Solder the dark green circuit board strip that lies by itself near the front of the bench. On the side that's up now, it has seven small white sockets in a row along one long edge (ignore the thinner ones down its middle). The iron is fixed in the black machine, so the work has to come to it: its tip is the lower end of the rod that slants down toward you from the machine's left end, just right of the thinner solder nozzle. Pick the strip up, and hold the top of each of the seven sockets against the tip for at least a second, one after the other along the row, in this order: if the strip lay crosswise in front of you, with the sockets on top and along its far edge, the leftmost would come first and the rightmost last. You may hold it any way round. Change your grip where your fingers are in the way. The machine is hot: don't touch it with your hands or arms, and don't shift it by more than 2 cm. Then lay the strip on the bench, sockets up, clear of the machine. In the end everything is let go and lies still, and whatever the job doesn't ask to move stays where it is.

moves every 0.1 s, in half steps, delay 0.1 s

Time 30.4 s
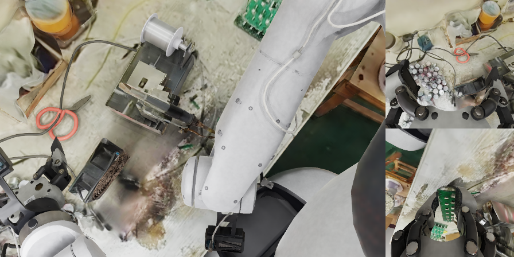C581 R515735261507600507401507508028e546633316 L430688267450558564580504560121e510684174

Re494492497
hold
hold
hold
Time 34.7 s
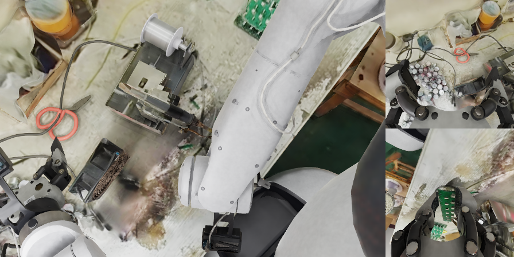C581 R513735261507600506401506509028e545631315 L430688267450558564580504560120e510684174

hold
hold
R500498500
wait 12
R501504499
R501510499
R500510489
R501508482
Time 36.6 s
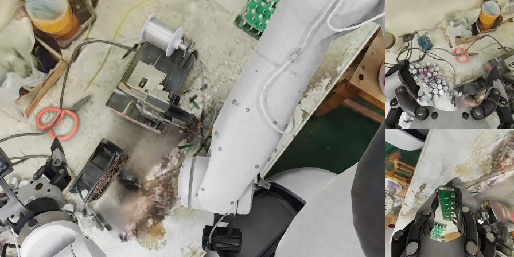C581 R513735261507600507401506508028e545631315 L430688267450558564580504560120e510684174

R503506483
R500502486
R499498487
R497498486
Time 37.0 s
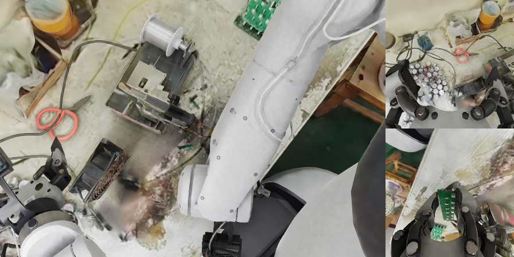C581 R513735258507600507401506508028e543632313 L430688267450558564580504560120e510684174

R499500490
R501500496
R501498499
R501498499
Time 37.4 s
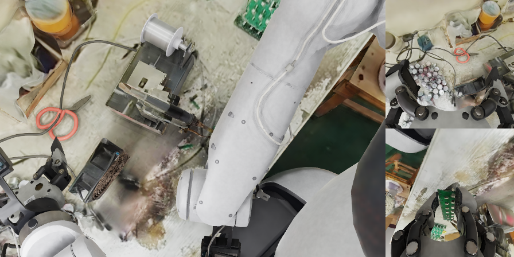C581 R513735257507600507401506508028e543632312 L430688267450558564580504560120e510684174

R501498499
hold
R501498501
hold
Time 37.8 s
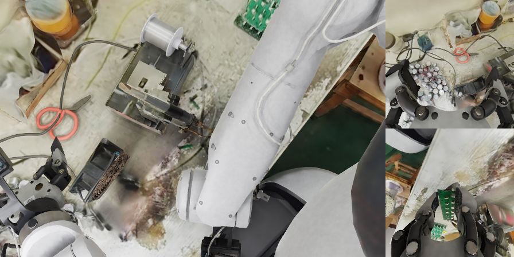C581 R513734257507600507401506508028e543632312 L430688267450558564580504560120e510684174

hold
R503500500
hold
hold
R500498500
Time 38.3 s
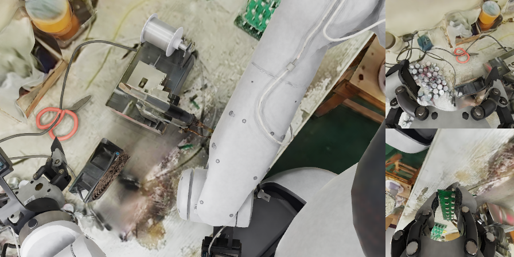C581 R513734257507600507401507508028e543632312 L430688267450558564580504560120e510684174

Re496490496
hold
hold
hold
hold
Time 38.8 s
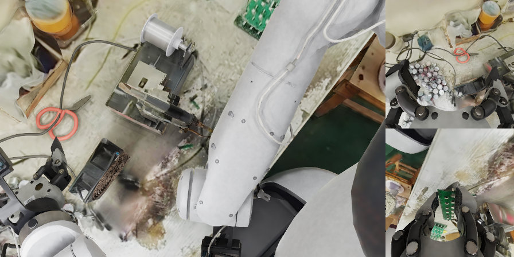C581 R513733257507600507401507509028e543631312 L430688267450558564580504560120e510684174

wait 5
R500506500
R499512499
R501514501
R504514501
R504510510
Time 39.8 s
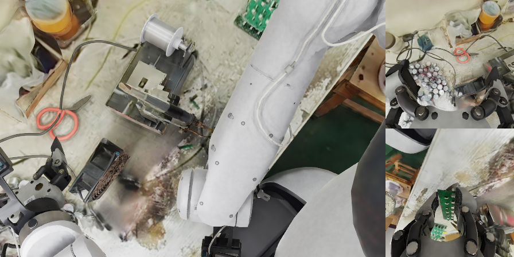C581 R513735257507600507401506508028e542631312 L430688267450558564580504560120e510684174

R506506517
R506502514
R501496510
R499494510
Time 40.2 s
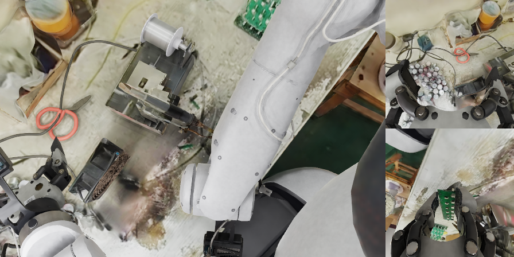C581 R514736259507600507401507509028e543632313 L430688267450558564580504560120e510684174

R499492507
R499492501
R500492500
R500494500
